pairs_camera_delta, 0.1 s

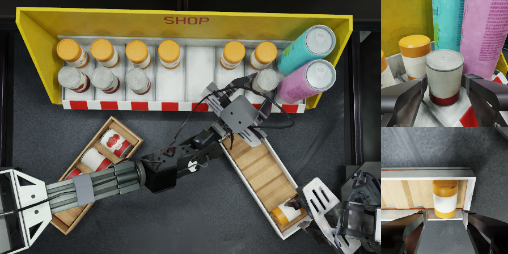R 230 189 634, -24 20 95, 55 84 -4, 48. L 146 -86 598, 69 -66 30, 70 71 -2, 42. Camera 708, 3 -5 -100

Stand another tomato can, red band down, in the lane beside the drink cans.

R: position x=-1 y=+0 z=+19 rotation rx=+0.0 ry=-0.5 rz=+0.1 grip=-1 | L: grip=+11
